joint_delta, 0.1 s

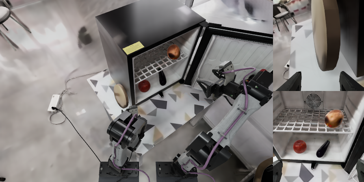R joints -45 89 100 -77 -71 -64, 321 -254 402, 77 56 -30, 59 -81 -1, 90. L joints -31 107 9 74 -54 -4, 311 120 83, 88 41 -23, 35 -90 -26, 43. Camera -94 37 962, 53 2 -85, 0 -100 -2

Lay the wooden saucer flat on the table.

R499499500500501499500 L499499505505497492499
